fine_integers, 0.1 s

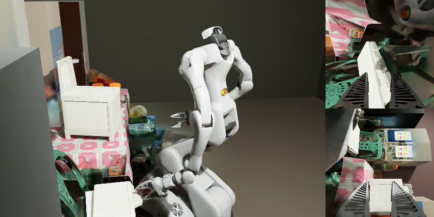R 148 -45 128, 44 90 0, 0 1 100, 61. L 18 437 -131, 79 30 -53, -49 -19 -85, 63. Base. Camera -1025 1551 945, 58 -74 -34, -78 -62 0
14785,-4525,12850,4506,19757,19649,6123,1798,43668,-13144,-18261,12548,-7011,6270,0,0,0

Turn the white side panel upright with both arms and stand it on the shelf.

14792,-4527,12851,4528,19760,19655,6248,1971,43617,-13151,-18261,12548,-7011,6358,-1,0,0
